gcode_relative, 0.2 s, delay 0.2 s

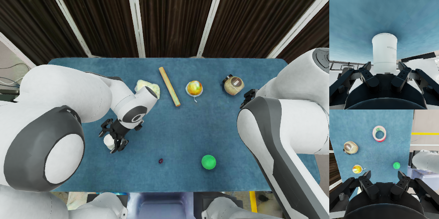R 332 -247 320, 0 1 -100, -100 -1 0, 85. L 274 275 66, -54 62 -57, -75 -66 1, 85. Camera 152 18 884, 34 0 -94, 4 -100 1

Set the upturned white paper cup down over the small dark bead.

T2 G91 G1 X0.1 Y0.0 Z0.5 A0.0 B0.0 C0.0 S52.0
